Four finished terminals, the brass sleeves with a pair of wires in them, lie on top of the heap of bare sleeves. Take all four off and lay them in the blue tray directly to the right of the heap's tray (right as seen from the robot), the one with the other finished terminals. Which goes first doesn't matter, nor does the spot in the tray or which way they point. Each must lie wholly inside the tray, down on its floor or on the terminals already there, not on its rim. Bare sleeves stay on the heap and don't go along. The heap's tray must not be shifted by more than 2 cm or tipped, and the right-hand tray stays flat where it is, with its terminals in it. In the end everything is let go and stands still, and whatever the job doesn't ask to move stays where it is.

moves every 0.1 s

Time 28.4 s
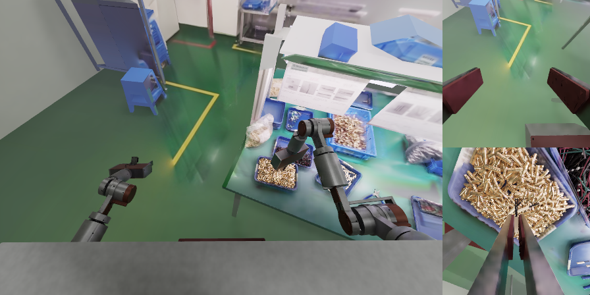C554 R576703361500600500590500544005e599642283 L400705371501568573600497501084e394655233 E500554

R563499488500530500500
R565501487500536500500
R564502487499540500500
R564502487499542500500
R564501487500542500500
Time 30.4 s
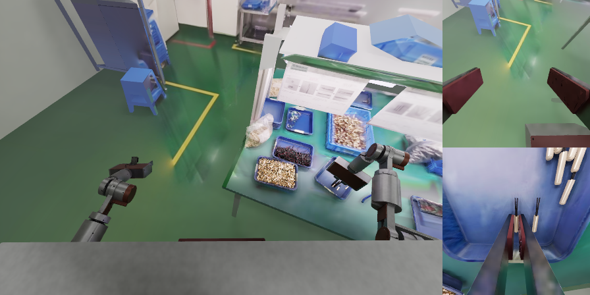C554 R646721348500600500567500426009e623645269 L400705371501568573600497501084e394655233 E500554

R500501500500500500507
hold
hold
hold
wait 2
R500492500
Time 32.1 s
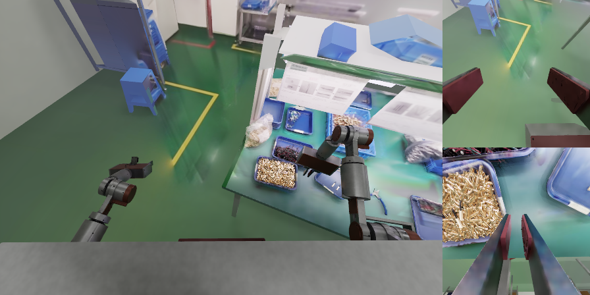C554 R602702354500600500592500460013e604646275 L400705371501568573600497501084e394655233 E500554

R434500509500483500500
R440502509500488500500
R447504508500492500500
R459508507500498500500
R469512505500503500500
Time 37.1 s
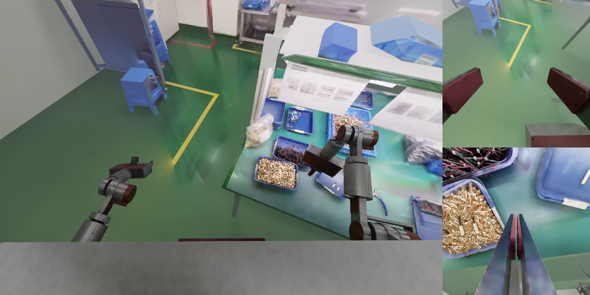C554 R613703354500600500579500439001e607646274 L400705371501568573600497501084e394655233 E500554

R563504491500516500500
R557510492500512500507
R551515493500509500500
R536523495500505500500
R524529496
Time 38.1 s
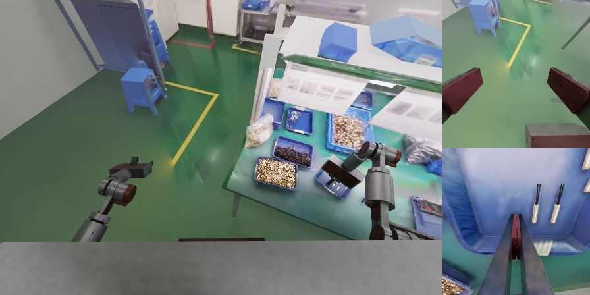C554 R640721350500600500568500426000e619645271 L400705371501568573600497501084e394655233 E500554

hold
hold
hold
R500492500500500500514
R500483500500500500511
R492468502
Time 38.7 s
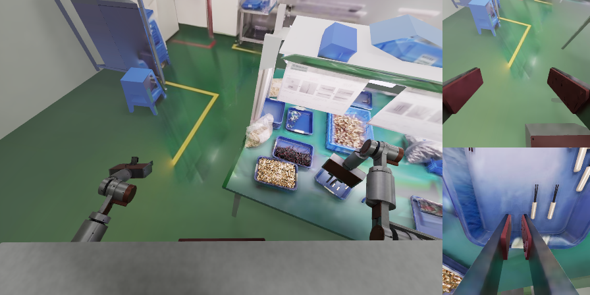C554 R639716350500600500568500426012e618645271 L400705371501568573600497501084e394655233 E500554

R484456504
R463465509500497500500
R444478513500495500500
R434489515500494500500
R434496516500493500500
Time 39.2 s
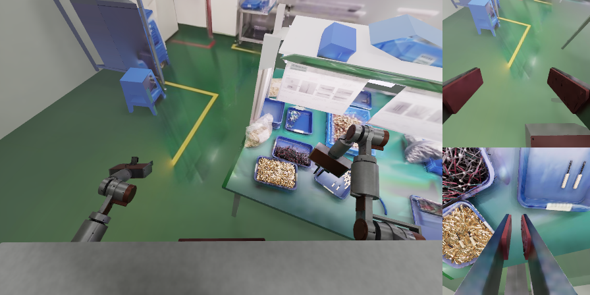C554 R615703355500600500573500431012e607645276 L400705371501568573600497501084e394655233 E500554

R433499516500492500500
R433500516500493500500
R439502515500495500500
R445503513500496500500
R457507510500499500500
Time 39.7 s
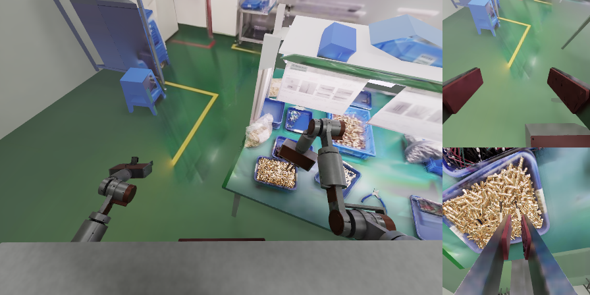C554 R584704362500600499579499439012e591642282 L400705371501568573600497501084e394655233 E500554

R467511509500503501500
R484513505500505500500
R497513502501504500500
R501508500
R500503499
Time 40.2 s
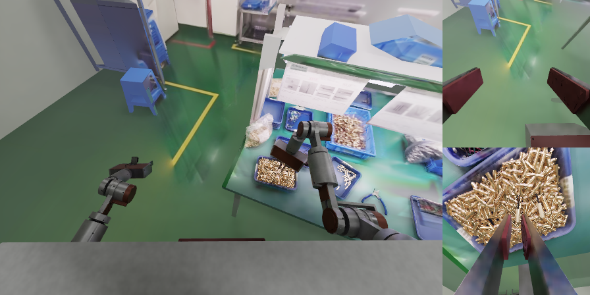C554 R578708364500600500576500435012e586640283 L400705371501568573600497501084e394655233 E500554

R500500500
hold
R501504500499501500500
R502508500
R502511500500502500500
R501511501
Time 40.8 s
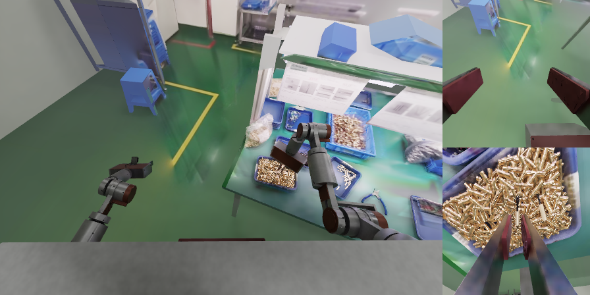C554 R578711364499600499574500433012e587640283 L400705371501568573600497501084e394655233 E500554

R501510500
R501509500
R500507500
R500505500
R500502500
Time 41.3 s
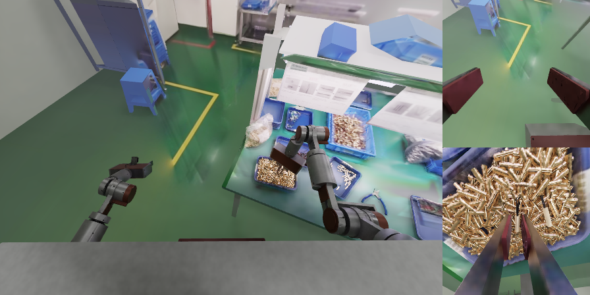C554 R578715364499600500574500433012e587640283 L400705371501568573600497501084e394655233 E500554

hold
hold
hold
R500501500500501500495
R500500500500501500495
R500500500500500500495
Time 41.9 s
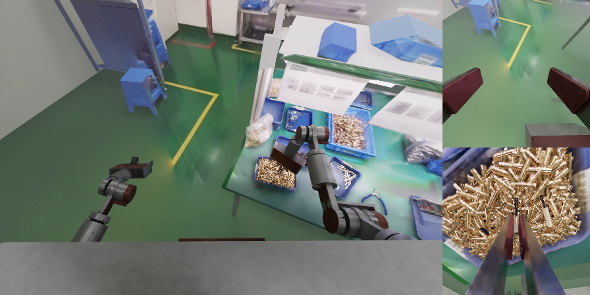C554 R578715364499600500573500432005e587640283 L400705371501568573600497501084e394655233 E500554

R500501500500500500495
hold
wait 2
R500496500500500500507
R500492500
R500487500
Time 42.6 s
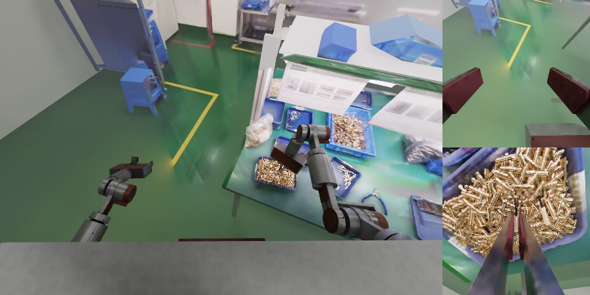C554 R579713364499600500573500432005e587640283 L400705371501568573600497501084e394655233 E500554

R500482500
R500485500
R500490500
R500496500
hold
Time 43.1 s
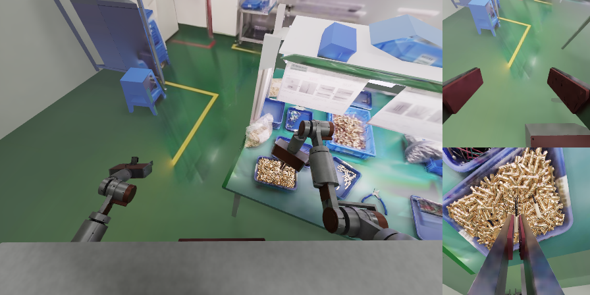C554 R579707364499600500573500432005e587640283 L400705371501568573600497501084e394655233 E500554

hold
hold
R504495499
R507490499
R525492495
R542495492
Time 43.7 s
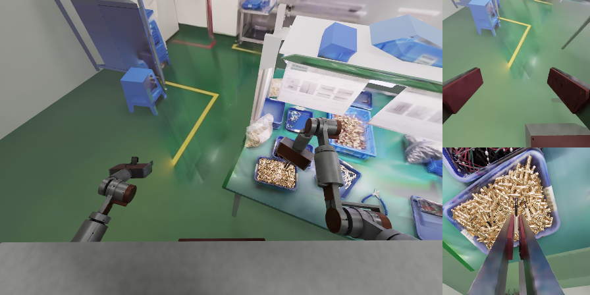C554 R586704363499600500574501432005e591641283 L400705371501568573600497501084e394655233 E500554

R555498489500502500500
R560499488500503500500
R563501487500504500500
R564501487500504500500
R563503487500504499500
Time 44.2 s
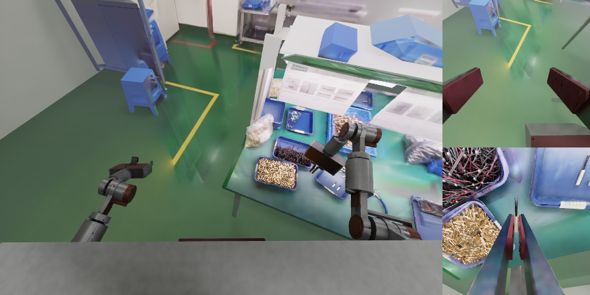C554 R617703357499600500570501429005e608644278 L400705371501568573600497501084e394655233 E500554

R561505488500503499500
R554511489500502500500
R548516490
R533523493
R521529495
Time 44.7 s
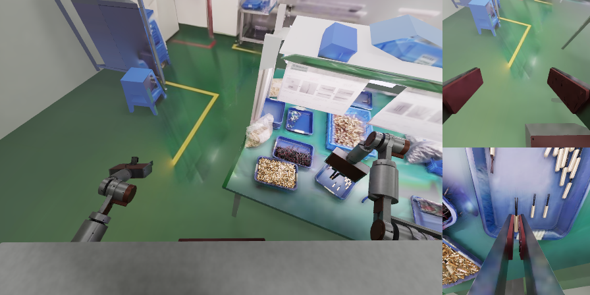C554 R641712353500600500568500427005e620644274 L400705371501568573600497501084e394655233 E500554

R509528497
R502524499
R500517500
R500511500
R500506500
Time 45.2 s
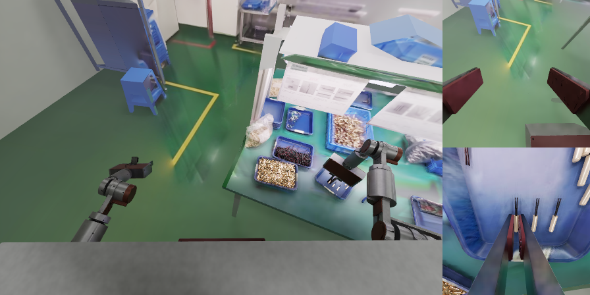C554 R642721352500600500568500427005e621644273 L400705371501568573600497501084e394655233 E500554

R500502500
hold
hold
R500501500500501500514
R500501500500501500509
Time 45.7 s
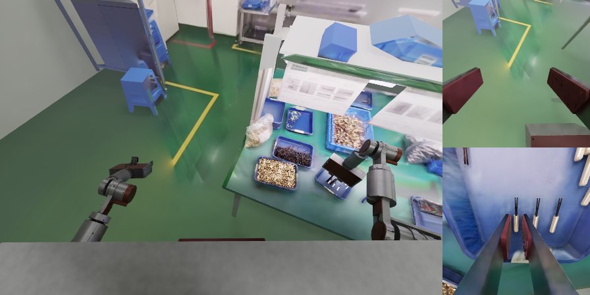C554 R642721352500600500568500427012e621644273 L400705371501568573600497501084e394655233 E500554

hold
hold
hold
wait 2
R500493500
R500485500
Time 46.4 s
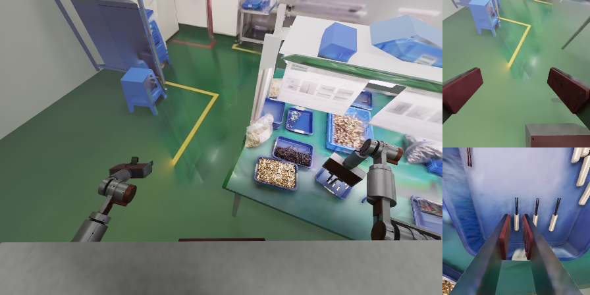C554 R642720352500600500568501426015e621644273 L400705371501568573600497501084e394655233 E500554

R495470501500499500500
R490459501
R469465504500492500500
R449475506500485500500
R438487508500480500500
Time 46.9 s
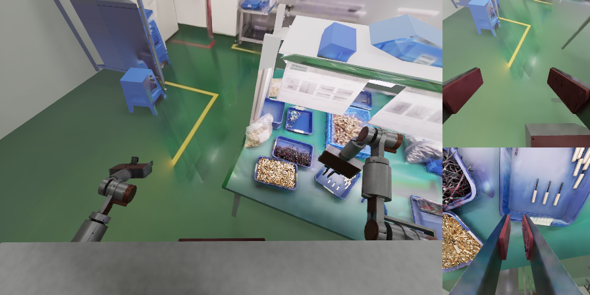C554 R627704354500600500578500438015e615644275 L400705371501568573600497501084e394655233 E500554

R437494508500476500500
R436498508500476500500
R437500508500478500500
R444503507500485500500
R450504506500490500500
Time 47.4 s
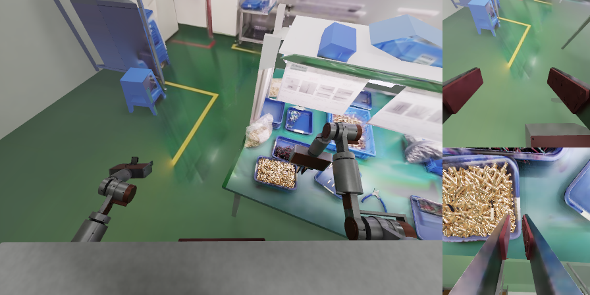C554 R595703357500600499595500470015e602644278 L400705371501568573600497501084e394655233 E500554

R461507505500497500500
R470510505500502501500
R485511503500504501500
R497511501500504500500
R501506500
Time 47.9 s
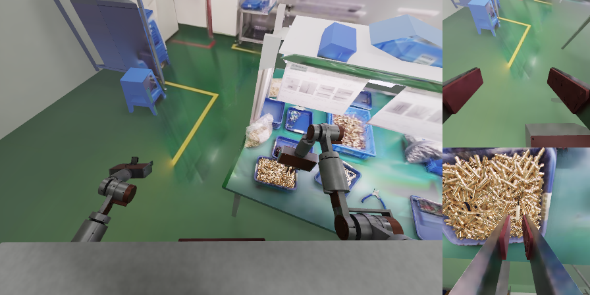C554 R585708359500600500594500467015e596644279 L400705371501568573600497501084e394655233 E500554

R500502500
hold
hold
R501504500500501500500
R502507499
R501510499500502500500
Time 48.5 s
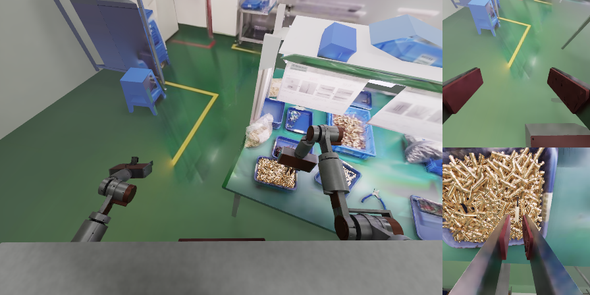C554 R586709359500600500594500466015e596644279 L400705371501568573600497501084e394655233 E500554

R500511499500503500500
R500510500
R500509500
R500506500
R500504500
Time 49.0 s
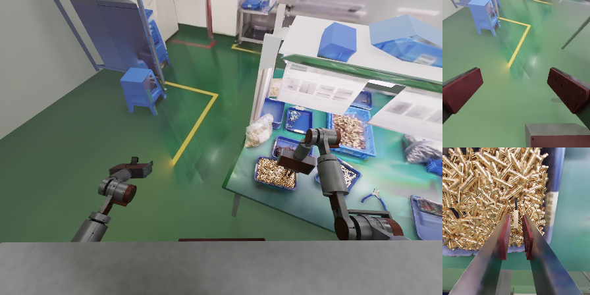C554 R586714359500600500593500463015e595644278 L400705371501568573600497501084e394655233 E500554

R500503500
hold
hold
hold
R500501500500500500495
R500500500500500500495
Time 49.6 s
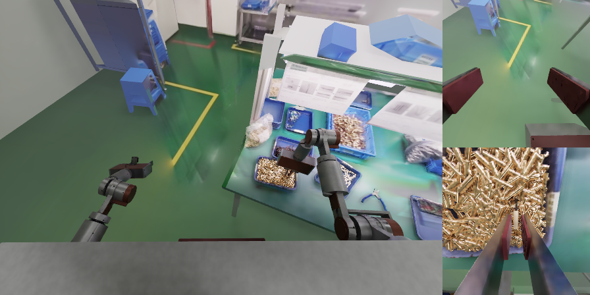C554 R586714359500600500593500463012e595644278 L400705371501568573600497501084e394655233 E500554

R500500500500500500495
R500501500500500500495
R500501500500500500495
R500500500500500500495
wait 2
R500501500500500500507
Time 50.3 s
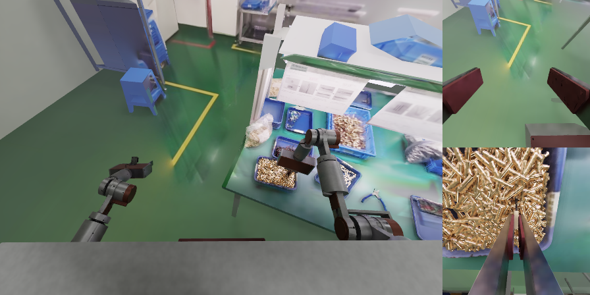C554 R586714359500600500593500463005e595644278 L400705371501568573600497501084e394655233 E500554

R500493500
R500486500
R500484500
R500484500
R500491500
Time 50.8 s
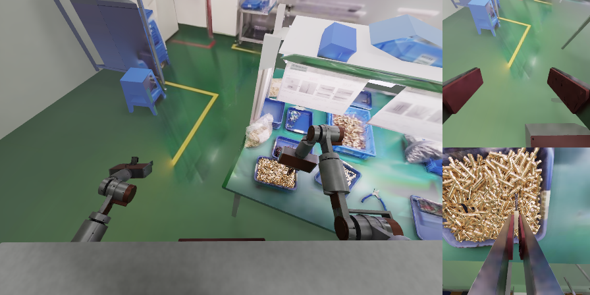C554 R586708358500600500593500463005e595644278 L400705371501568573600497501084e394655233 E500554

R500498501
hold
hold
R504495500
R507489499
R525491498500504500500
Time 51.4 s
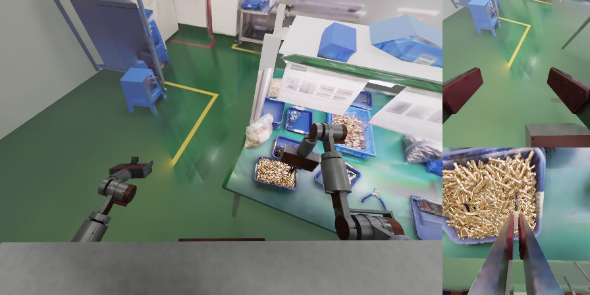C554 R589705359500600500593500462005e597644279 L400705371501568573600497501084e394655233 E500554

R542494498500508500500
R555497497500514500500
R561499495500519500500
R562502495500520500500
R561503496500520500500
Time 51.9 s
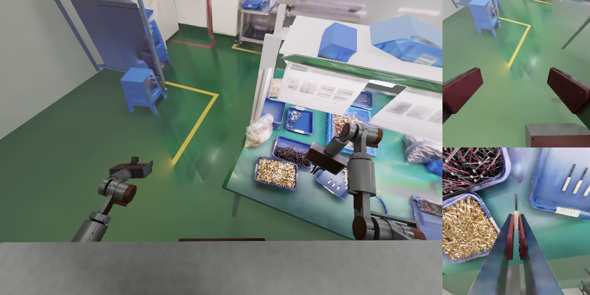C554 R615703357499600500580500440005e609644277 L400705371501568573600497501084e394655233 E500554

R554509496500515500500
R548514496500511500500
R534521497500506500500
R523526499
R510527499
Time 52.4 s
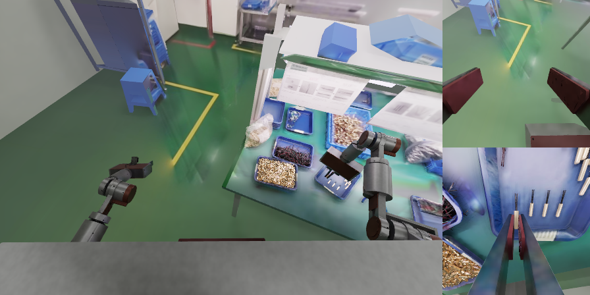C554 R637713356499600500568500427005e618643276 L400705371501568573600497501084e394655233 E500554

R503524500
R500517500
R500511500
R500505500
hold
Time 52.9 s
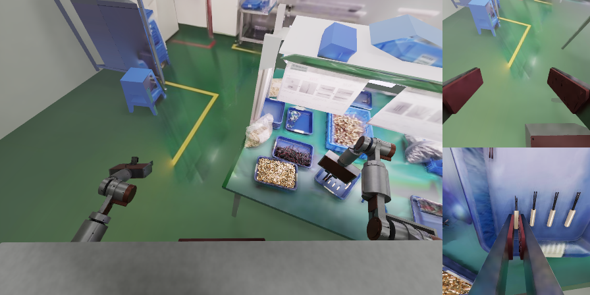C554 R637720355499600500568500427005e618643276 L400705371501568573600497501084e394655233 E500554

hold
hold
R500500500500500500514
R500500500500500500511
hold
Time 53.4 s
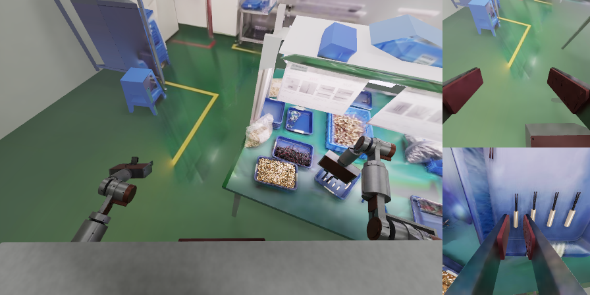C554 R637720355499600500568500427017e618643276 L400705371501568573600497501084e394655233 E500554

hold
hold
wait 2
R500494500
R500487500
R500472500
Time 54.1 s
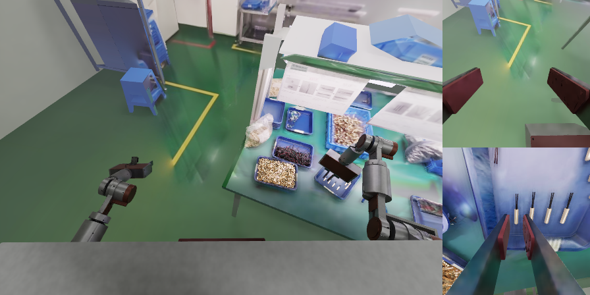C554 R637715355499600500568500427016e618643276 L400705371501568573600497501084e394655233 E500554

R500460499
R501458497
R502458496
R503465495
R503472495
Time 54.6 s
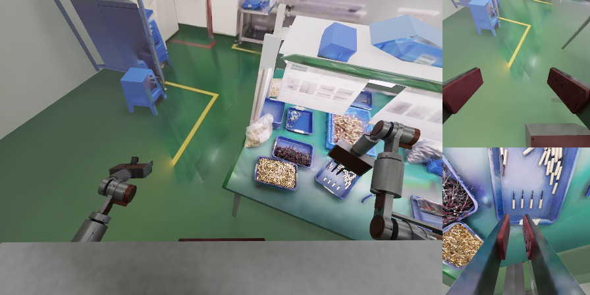C554 R638695353499600500568500427016e620642277 L400705371501568573600497501084e394655233 E500554

R502481496
R501488498
R501495499
hold
hold
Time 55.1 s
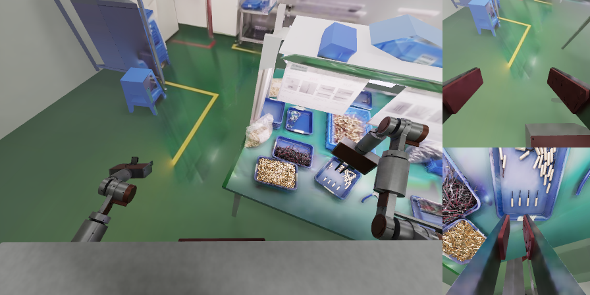C554 R638691352499600500568500427016e621642277 L400705371501568573600497501084e394655233 E500554

hold
hold
hold
hold
hold
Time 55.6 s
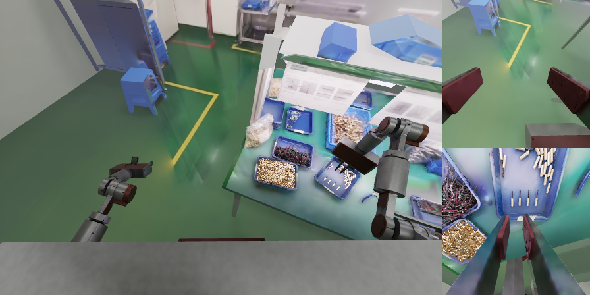C554 R638691352499600500568500427016e621642277 L400705371501568573600497501084e394655233 E500554

hold
hold
hold
hold
hold
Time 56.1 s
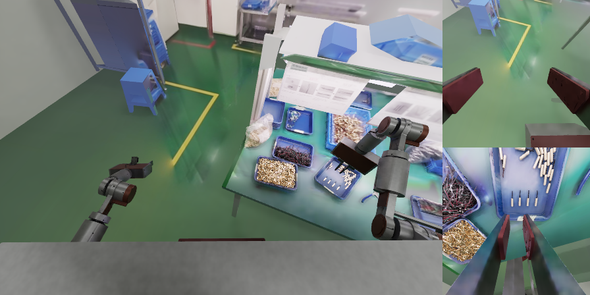C554 R638691352499600500568500427016e621642277 L400705371501568573600497501084e394655233 E500554

done
